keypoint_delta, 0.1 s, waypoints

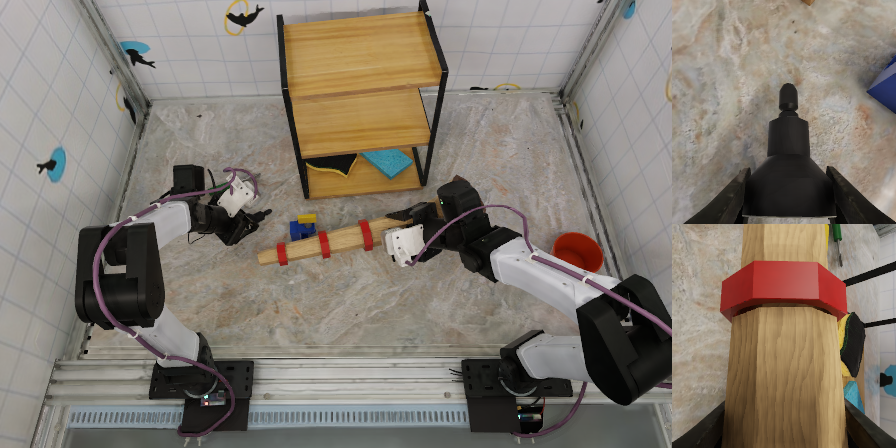R 86 828 453, -68 59 43, -17 -71 69, 54. L -233 904 520, 47 80 38, 68 -4 -73, 40. Camera 951, -3 87 49, 100 4 0

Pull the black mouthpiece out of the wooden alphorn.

R501501500496491508500508491 L506519521492495526504489510
